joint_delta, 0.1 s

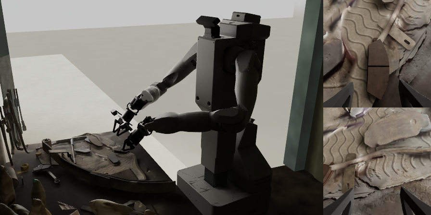R joints -33 -34 49 98 -89 -32 -59, 674 -110 63, 68 5 -73, -3 -100 -9, 59. L joints 53 40 -74 -88 61 39 2, 679 48 41, 45 -49 -75, -73 -68 1, 57. Torso joints -469. Base. Camera 1307 1593 876, -45 -82 -34, -88 48 0

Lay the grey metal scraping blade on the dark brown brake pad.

R500500500500500500500501 L501500501500500499499501 B500500500
